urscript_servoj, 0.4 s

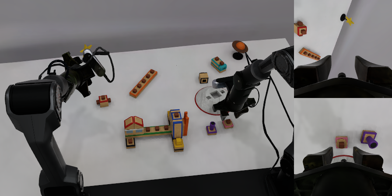R joints 13 110 -45 0 20 9, 308 -224 59, 18 2 -98, -10 100 0, 44. L joints -4 88 -38 32 -17 37, 404 259 237, 84 -19 -51, 54 37 76, 43. Camera -489 151 1047, 68 -7 -73, -11 -99 0
servoj([0.2186, 1.9278, -0.7923, 0.0073, 0.3549, 0.1494]) # right
rq_move(143) # right
servoj([-0.0612, 1.5331, -0.6627, 0.5570, -0.2900, 0.6404]) # left
rq_move(143) # left

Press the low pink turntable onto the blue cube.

servoj([0.2071, 1.9571, -0.7816, 0.0144, 0.3206, 0.1323]) # right
rq_move(142) # right
rq_move(142) # left
